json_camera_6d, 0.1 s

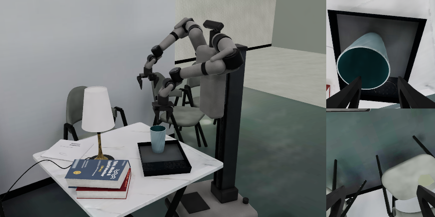R -101 -142 2239, -2 94 35, -94 10 -32, 89. L -3 60 1713, -2 94 33, 97 -6 25, 45. Camera 825, 0 -94 -34
{"right": {"position": [-0.101, -0.142, 2.239], "rotation": [0.339, 0.333, -0.880, -0.940, 0.102, -0.324], "gripper": 0.089}, "left": {"position": [-0.003, 0.060, 1.713], "rotation": [-0.253, -0.327, 0.911, 0.967, -0.064, 0.246], "gripper": 0.045}}

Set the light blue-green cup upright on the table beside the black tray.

{"right": {"position": [-0.101, -0.142, 2.239], "rotation": [0.339, 0.332, -0.880, -0.940, 0.103, -0.324], "gripper": 0.089}, "left": {"position": [0.006, 0.064, 1.707], "rotation": [-0.253, -0.326, 0.911, 0.967, -0.060, 0.247], "gripper": 0.046}}
